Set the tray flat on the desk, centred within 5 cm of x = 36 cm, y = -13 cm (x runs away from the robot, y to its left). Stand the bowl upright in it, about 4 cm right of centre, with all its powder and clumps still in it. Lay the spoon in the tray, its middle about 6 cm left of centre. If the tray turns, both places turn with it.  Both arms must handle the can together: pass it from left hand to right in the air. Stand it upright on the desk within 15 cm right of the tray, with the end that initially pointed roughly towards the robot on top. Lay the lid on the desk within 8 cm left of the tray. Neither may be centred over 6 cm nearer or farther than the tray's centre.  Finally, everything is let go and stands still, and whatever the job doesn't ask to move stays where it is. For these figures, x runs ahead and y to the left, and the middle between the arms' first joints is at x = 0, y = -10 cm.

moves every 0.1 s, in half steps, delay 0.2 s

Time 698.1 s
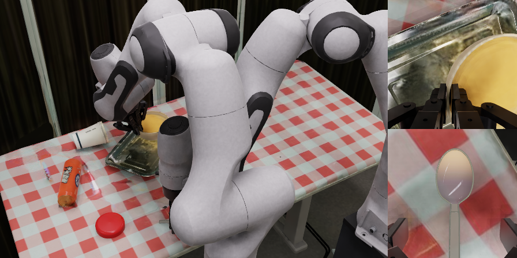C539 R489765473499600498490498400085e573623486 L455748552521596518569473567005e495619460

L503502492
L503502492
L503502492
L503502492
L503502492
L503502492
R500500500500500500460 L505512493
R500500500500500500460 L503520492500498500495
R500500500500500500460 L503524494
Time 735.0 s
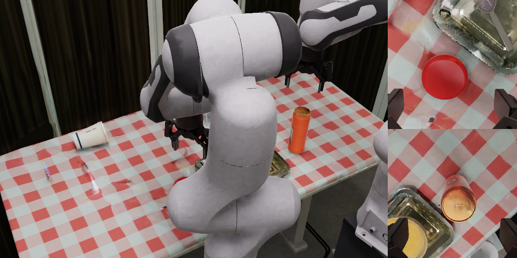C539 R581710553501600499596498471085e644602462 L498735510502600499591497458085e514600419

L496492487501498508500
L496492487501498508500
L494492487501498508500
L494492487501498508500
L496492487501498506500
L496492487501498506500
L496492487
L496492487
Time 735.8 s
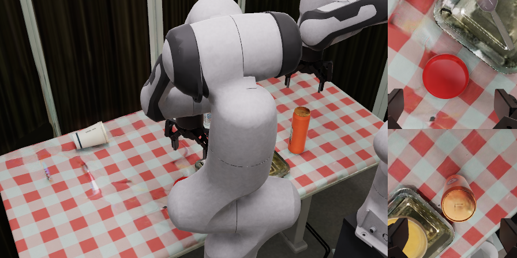C539 R581710553501600499596498471085e644602462 L498735510501600498591498458085e514600419

L496492487
L496492487
L498492487
L500494488
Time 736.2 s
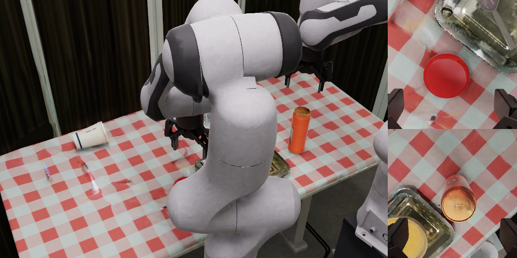C539 R581710553501600499596498471085e644602462 L497735510500600498591499458085e514600419

L500496490
L497498493
L494500497
L494502499
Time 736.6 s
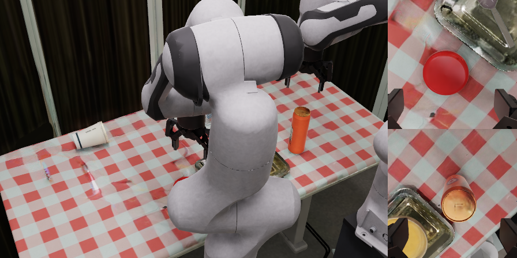C539 R581710553501600499596498471085e644602462 L498734509499600499591501458085e515600416

L496502499
hold
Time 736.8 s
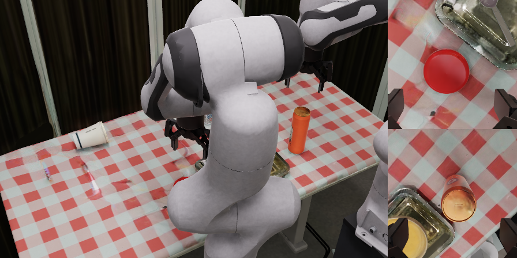C539 R581710553501600499596498471085e644602462 L497734508498600499591501459085e515600416

done
